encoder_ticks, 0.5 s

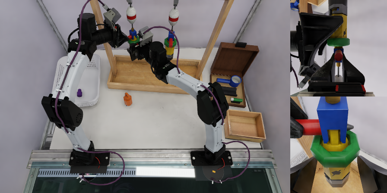R joints 37 114 93 21 1 1, 492 74 292, 80 60 1, 60 -80 -1, 71. L joints -12 102 110 -26 40 12, 467 107 371, 59 -78 -23, 80 60 0, 16. Camera -180 3 948, 50 2 -87, 0 -100 -2
2473,3344,3111,2284,2059,2058,71,1916,3211,3302,1751,2505,2185,16

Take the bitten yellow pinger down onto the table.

2473,3345,3109,2284,2059,2058,32,1916,3211,3302,1751,2505,2185,0
